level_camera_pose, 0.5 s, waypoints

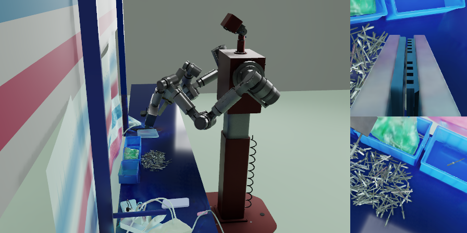R -104 619 1788, -55 76 -35, -53 1 85, 74. L -145 672 1705, -28 85 45, 11 -44 89, 1. Camera 866, 0 34 94, 100 0 0
R474655697445576465447501585074 L464668676472585545511456589001

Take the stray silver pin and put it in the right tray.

L462662685471583548477445580000
